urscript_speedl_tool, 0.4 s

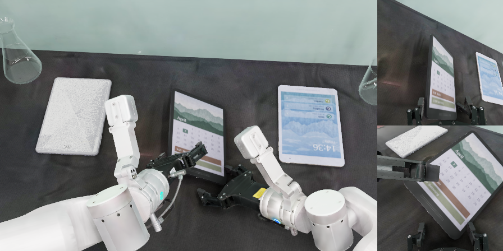R 57 822 418, -63 55 55, 71 11 70, 70. L -14 748 439, 31 58 75, 87 -49 2, 70. Camera 840, 0 83 56, 100 0 0

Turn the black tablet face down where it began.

speedl(in_tool([0.011, 0.005, -0.002, 0.01, 0.00, 0.27]), a=5) # right
rq_move(0) # right
speedl(in_tool([0.005, 0.103, -0.013, 0.14, 0.27, 0.27]), a=5) # left
rq_move(83) # left
